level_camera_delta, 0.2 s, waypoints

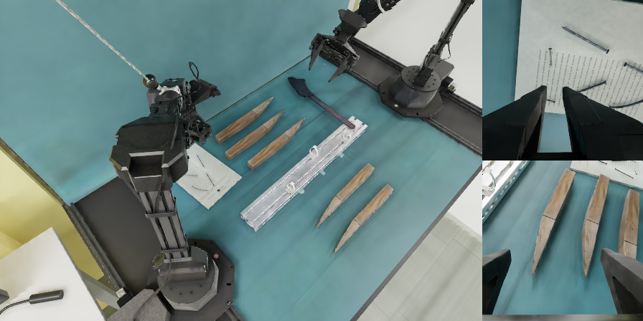R 246 642 762, -55 31 -78, -84 -21 51, 65. L -152 706 539, 0 100 -2, 85 -1 -52, 11. Camera 792, 0 83 56, 100 0 0

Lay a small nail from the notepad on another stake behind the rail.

R500500500500500500501 L493512494500499500501
